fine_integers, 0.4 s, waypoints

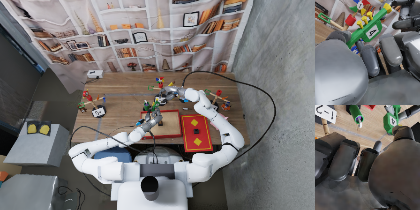R 505 -37 346, -29 56 -78, -95 -21 21, 32, tips -38 -143 234, -37 -184 233, -9 -140 134, 11 -142 126, 27 -153 114. L 476 18 283, 99 12 4, 12 -99 -8, 14, tips -36 157 224, -37 179 225, -13 148 138, 9 151 137, 24 157 120. Camera -110 -33 1416, 47 2 -88, 0 -100 -2
50499,-3732,34627,-20793,18069,9084,3205,-3829,-14349,23372,-3652,-18358,23347,-869,-14022,13437,1111,-14216,12612,2715,-15264,11372,47603,1773,28284,-20855,-341,-21546,1360,-3574,15688,22406,-3675,17872,22520,-1308,14846,13842,904,15052,13717,2402,15733,11953

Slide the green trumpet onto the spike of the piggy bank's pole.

48904,-1009,30952,-20854,18120,9118,3440,-3827,-14353,23371,-3642,-18328,23339,-870,-14023,13437,1112,-14215,12613,2715,-15265,11371,47609,1769,28311,-20859,-342,-21551,0,-3584,15669,22416,-3677,17879,22523,-1308,14846,13843,904,15052,13716,2402,15733,11953
